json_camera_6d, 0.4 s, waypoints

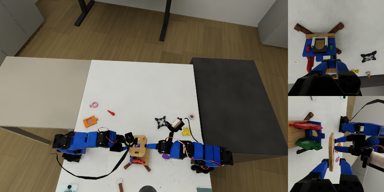R 24 204 612, -84 13 52, -53 -39 -76, 24. L -78 211 677, 49 39 78, 9 -91 40, 15. Camera 824, 2 -47 -88
{"right": {"position": [0.024, 0.204, 0.612], "rotation": [-0.106, 0.912, -0.395, -0.526, -0.389, -0.756], "gripper": 0.024}, "left": {"position": [-0.078, 0.211, 0.677], "rotation": [-0.865, 0.132, 0.485, 0.087, -0.911, 0.403], "gripper": 0.015}}

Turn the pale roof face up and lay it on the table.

{"right": {"position": [0.024, 0.203, 0.610], "rotation": [-0.106, 0.912, -0.395, -0.527, -0.389, -0.756], "gripper": 0.024}, "left": {"position": [-0.077, 0.213, 0.672], "rotation": [-0.857, 0.118, 0.502, 0.105, -0.913, 0.394], "gripper": 0.000}}
